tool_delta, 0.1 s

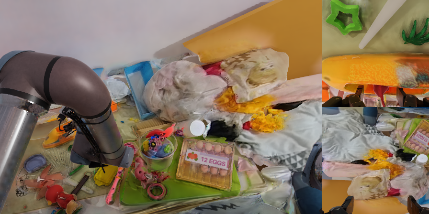R 527 328 707, -10 87 49, -97 2 -24, 88. L -381 890 870, -46 64 61, -80 -1 -60, 58. Camera 964, 0 67 74, 100 0 0

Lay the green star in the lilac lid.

L493500494500500500501
